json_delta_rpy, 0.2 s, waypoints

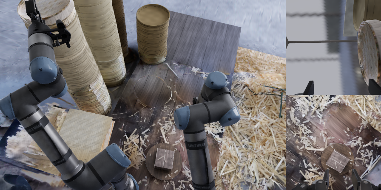R 497 -77 541, 0 -1 -100, -77 -64 1, 40. L 487 628 969, 79 62 0, 0 0 -100, 88. Camera -38 14 1502, 50 18 -85, 35 -94 0

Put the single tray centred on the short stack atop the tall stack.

{"right": {"position": {"x": -0.6, "y": -0.5, "z": 0.7}, "rotation": {"roll": 0.5, "pitch": 0.0, "yaw": 0.0}, "grip": 0.46}, "left": {"position": {"x": -5.3, "y": -4.6, "z": 4.3}}}
